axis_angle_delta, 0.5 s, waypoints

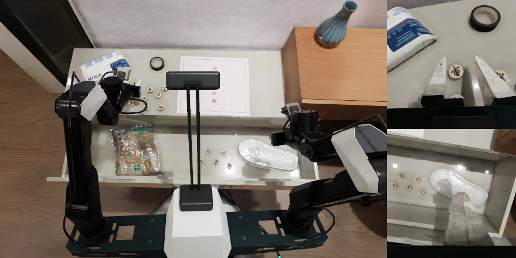R 236 -318 371, 48 4 -88, 9 -100 0, 0. L 501 236 322, 83 -22 -50, -25 -97 0, 41. Camera -27 -2 1230, 32 0 -95, -4 -100 -1

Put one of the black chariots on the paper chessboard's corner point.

right position: 0.0 0.0 0.1; rotation: -0.43 0.90 -0.04 0.8
left position: 0.1 0.3 -0.5; rotation: 0.46 -0.03 0.89 0.7; gripper: 4.1
